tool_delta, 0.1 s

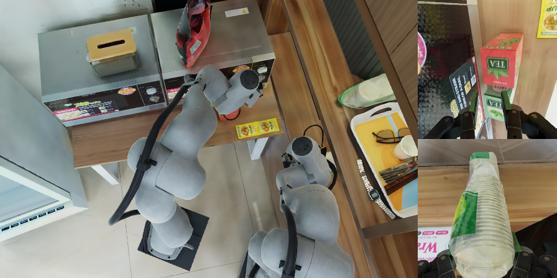R 446 1417 399, 41 91 7, -20 1 98, 64. L 79 1359 692, -17 93 32, 16 35 -92, 32. Camera 1589, 0 94 34, 100 0 0

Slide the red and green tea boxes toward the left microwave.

R501499509500499500460 L510505502498494497499
